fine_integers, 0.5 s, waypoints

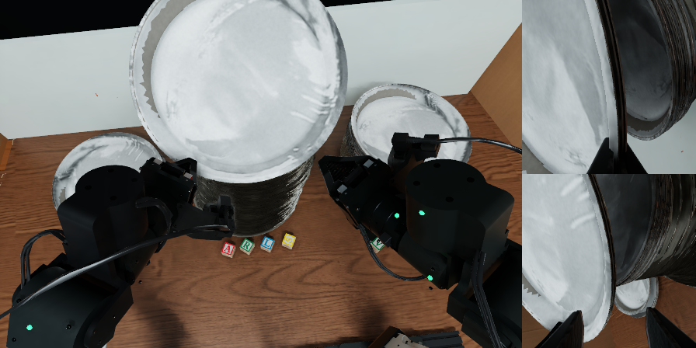R 255 -99 514, 81 39 -43, -22 -47 -86, 38. L 300 103 492, 84 -34 -42, -28 39 -87, 4. Camera 54 11 912, 46 -3 -89, -10 -99 -2
25472,-9917,51401,-19718,8245,-8951,3775,29978,10305,49240,-9755,19486,-10351,433

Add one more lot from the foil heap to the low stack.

29372,-8389,49667,-19665,8160,-8994,3830,29965,10314,49194,-9757,19491,-10346,0
